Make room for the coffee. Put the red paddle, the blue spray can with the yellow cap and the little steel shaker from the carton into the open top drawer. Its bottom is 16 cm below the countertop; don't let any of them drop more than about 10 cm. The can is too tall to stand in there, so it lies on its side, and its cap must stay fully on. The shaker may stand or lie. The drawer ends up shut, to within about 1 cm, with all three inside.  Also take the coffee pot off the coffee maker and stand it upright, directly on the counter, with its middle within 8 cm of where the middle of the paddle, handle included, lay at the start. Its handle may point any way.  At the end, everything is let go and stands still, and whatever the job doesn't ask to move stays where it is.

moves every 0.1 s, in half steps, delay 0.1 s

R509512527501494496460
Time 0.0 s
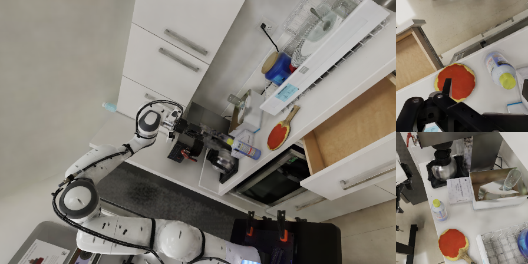C509 R422555474502600493443507582087e354468381

R516522553504488495460
R525532580505482491460
R525528569505484493465
R529528575503482493475
R535526582504480491485
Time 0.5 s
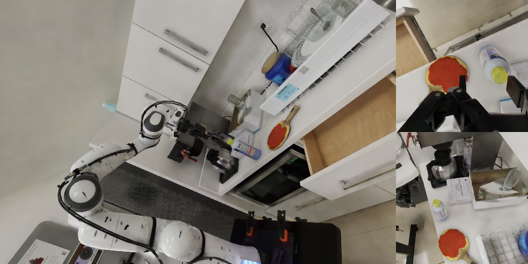C509 R424561482505600496438506578045e358469386

R539526594504476489495
R533520577504482491500
R531522580503480493500
R536524584505480491500
R538526596506478490500
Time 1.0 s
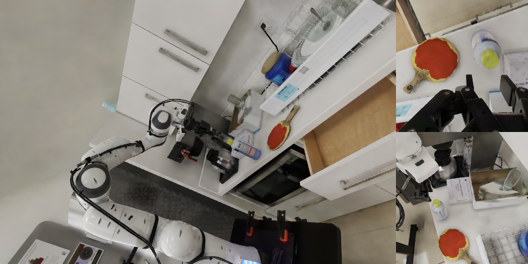C509 R428566495509600500430507571039e364470394

R532522579505482491500
R533524581503482493500
R536526586504480491500
R540528597506478490500
R531522580505482491500
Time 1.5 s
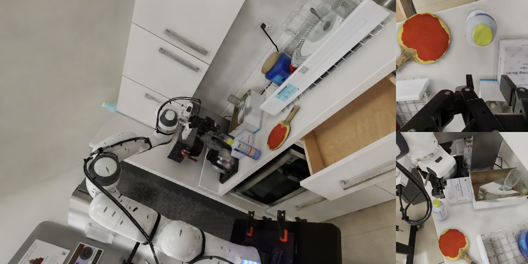C509 R432572508514599504424508564039e371473402

R533524583504482491500
R536526586504480491500
R538528598506478490500
R533522581505484493500
R534526584505484493500
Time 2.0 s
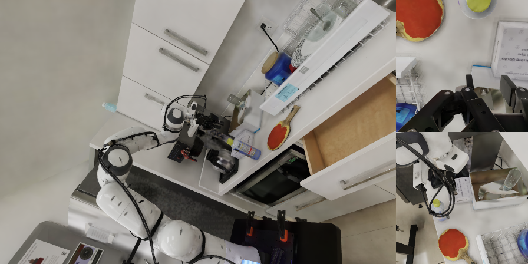C509 R436577521517598508418509556039e377478411

R537526589504482491500
R541530599504480489500
R533524583504484491500
R536528586503486493500
R541530588503486493500
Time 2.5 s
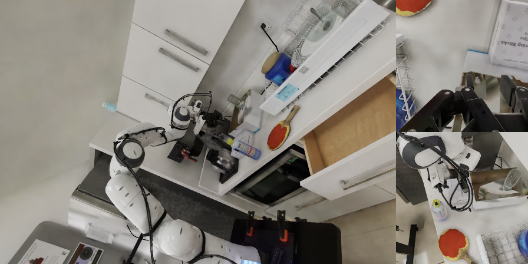C509 R440583533519598511414511550039e383485420

R546532599504486491500
R540526581504488491500
R540538580501490492500
R541546573498490493500
R542548570497492492500
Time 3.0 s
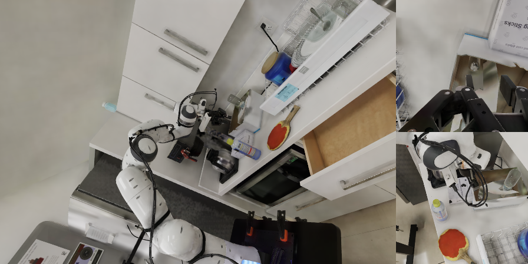C509 R444590545520597513412513545039e388493429

R537540559497492492500
R534540541494494493500
R529534526491496495500
R524528516490498494500
R522524510489498496500
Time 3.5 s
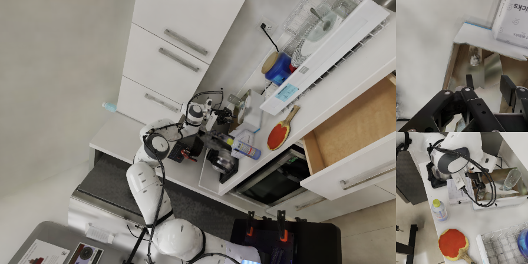C509 R447599551521597512411514543039e391502436

R519518507491498495500
R517514506491498495500
R518512505491498495500
R516512504491498495500
R516512504491498496500
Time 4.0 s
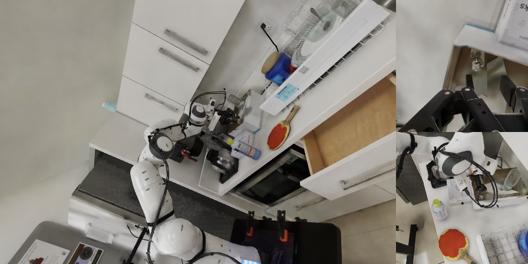C509 R448603551521597509411515542039e392506438

R516508504491498495500
R516502504493498495500
R514496503495498496500
R514494503495498496500
R513492501495498496500
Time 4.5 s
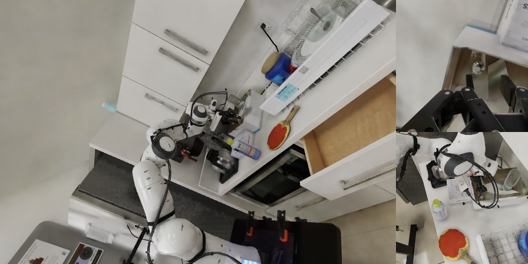C509 R449605552521597508411516542039e392508439

R513492501495498496500
R511494500495498496500
R511494500495498496500
R511494500495498496500
R511494500495498496500
R511494500495498496500
R510494502495498496500
R507496503
R503500503
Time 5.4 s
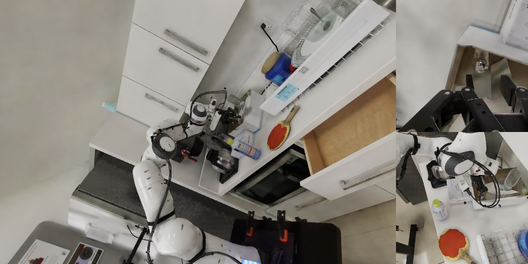C509 R450604551522597506411518541039e392508440

hold
hold
hold
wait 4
R502512501499500497500
R504524501497500497500
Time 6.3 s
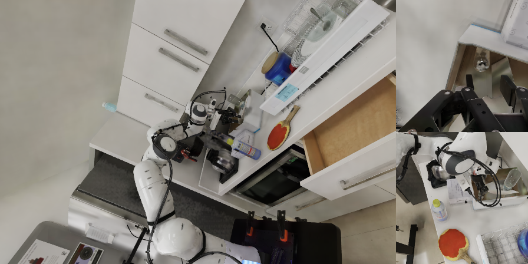C509 R450605552523597506411519541039e392509441

R506540502495502496500
R507550503493502497500
R507552503493504497500
R509546505494504500500
R509538505494504500500
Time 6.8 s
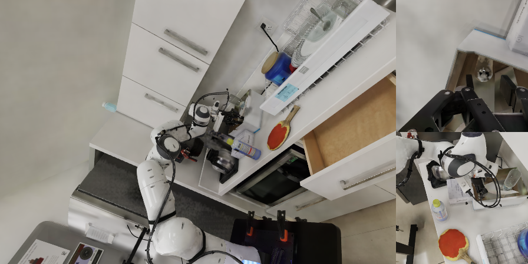C509 R451613551525597501411522539039e392514443

R507522505
R507516505
R507514505
R505516504498502499500
R506518502
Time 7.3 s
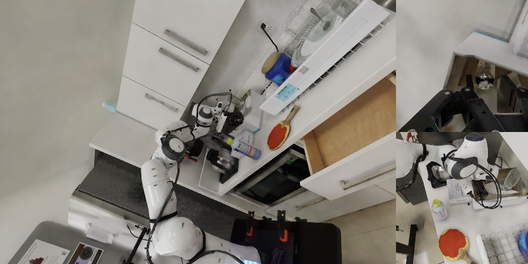C509 R452617551525597499411523539039e392518446

R504520501496502499500
R504516501
R503510503
R503506503
hold
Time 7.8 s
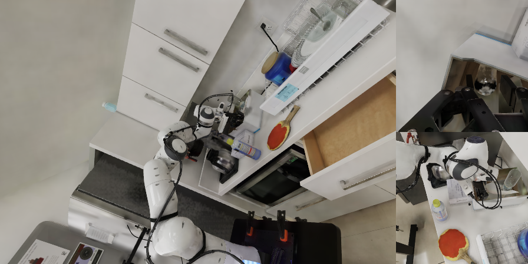C509 R452620551525597497411525538039e392521447

hold
hold
hold
hold
R500500500500502500460
R500500500500502500460
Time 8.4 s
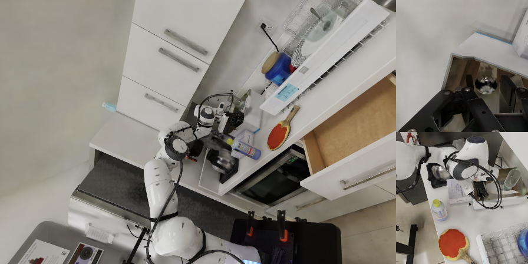C509 R453619552526597497411525538037e392521447

R498502499499502502462
R498502499501502503470
R498504499501502503471
R497504501502502501471
R497504501
R497504501
R497502501
R497504501
R493482502506502502490
R489460500510502502490
R487440501515500501490
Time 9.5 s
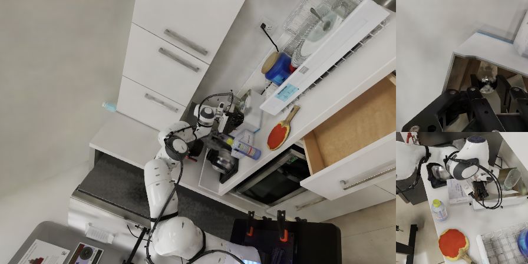C509 R453619552526597497411525539028e392520446

R484422498516500502490
R476412489518500503490
R472410483520500503490
R468394473524500505490
R465380463528498506490
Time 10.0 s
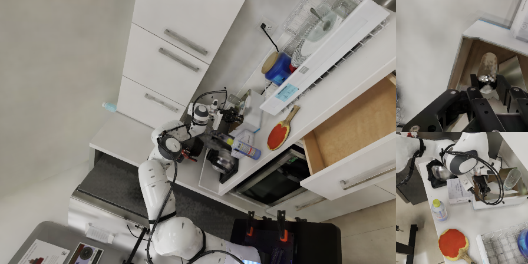C509 R453605554528596505412524540028e391511442

R460366453529498507490
R457360443532498506490
R461398446523498507490
R462440453515498506490
R467478464509498505490
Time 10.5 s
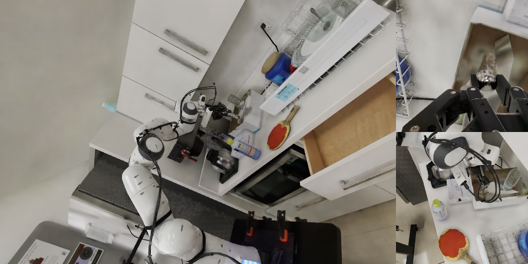C509 R451583550528594518412518544028e388496432

R471500476506496507490
R476506484506498507490
R479502488506498507490
R482496491509498505490
R482492491509498505490
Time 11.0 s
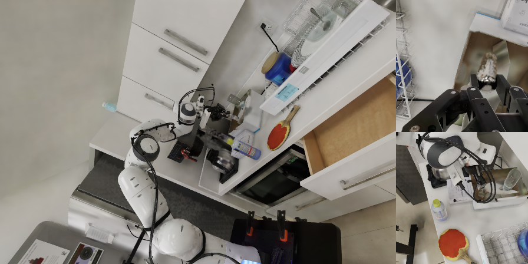C509 R450584548528594518411518543028e387493429

R482492491509498505490
R483492489507498505490
R483492489507498505490
R483492489507498505490
R483492489507498505490
R483492489507498505490
R483492489507498505490
R483494487505498504490
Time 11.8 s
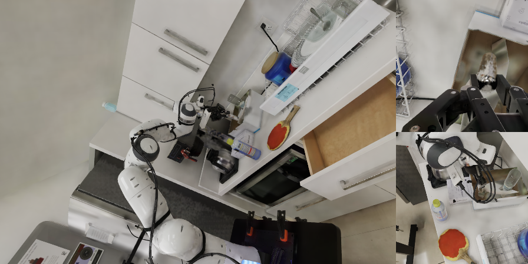C509 R449583549527594520411517543028e387493429

R487500484
R490506488
R493510491
R493512495
R495512496
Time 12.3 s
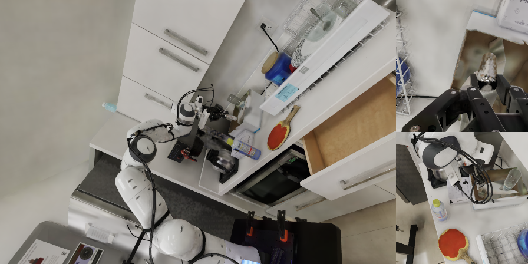C509 R448582548527594522411515544028e387491427

R495512496
R495510496
R495510496
R495510496
R495510496
R495510496
R496508499
R498506499
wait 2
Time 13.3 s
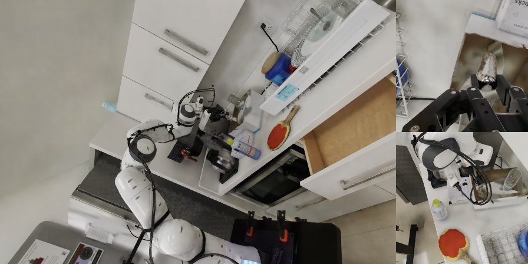C509 R447583547526594521411515543028e386490426

hold
R502492473498502499490
R506482445
R508474417494502498490
R506474427
R505482419
R506494412496502499490
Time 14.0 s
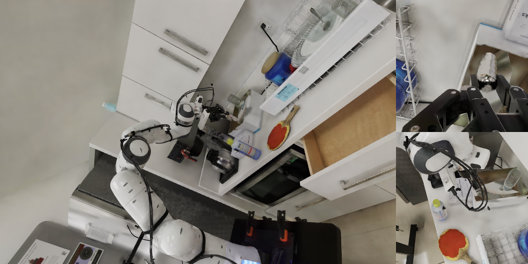C509 R450580537527594519411517543028e385486420

R509504403
R508504422
R512508419496502499490
R514510418
R518514408496502499490
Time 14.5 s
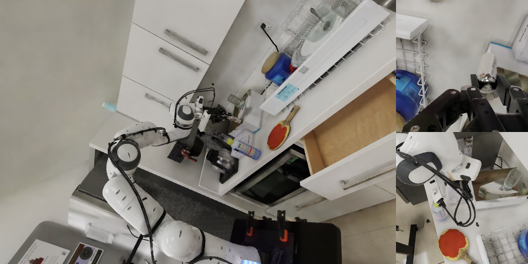C509 R452582523527595517412518544028e382480413

R515510427
R516512425
R517514423499502497490
R520520414496502499490
R516514431
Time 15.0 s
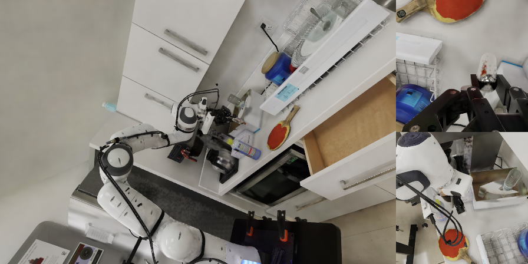C509 R455586508528595515412519544028e380477407

R518516430
R519518428
R522524419499502497490
R519518434
R519518432
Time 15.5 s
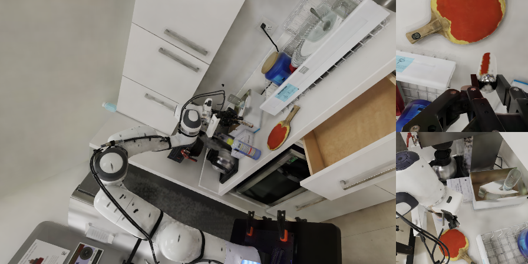C509 R459591494528595513413519545028e379475402

R522520431499502497490
R525524422
R522518438
R520520435498500499490
R521522433
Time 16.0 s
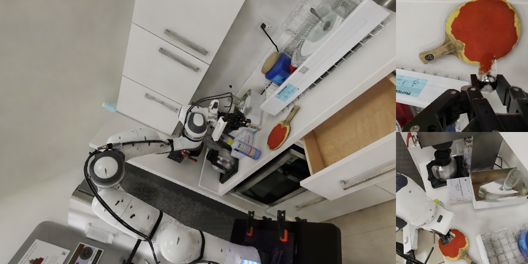C509 R462596482528595512413520546028e378474399

R524526426498500499490
R520520441
R520522437499502497490
R520526435
R522532425496500499490
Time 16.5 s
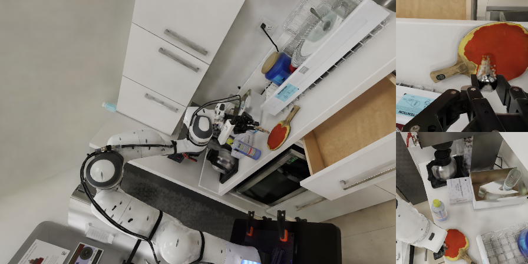C509 R465602469528596511414520547028e379474397

R520524441
R521526439
R522530438
R525538428497500497490
R522532442
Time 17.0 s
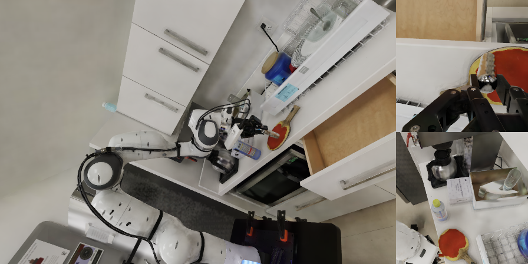C509 R468608456527596509414520547028e381474395

R522538442
R524544443496498499490
R525554435
R524544447
R523550447494496498490
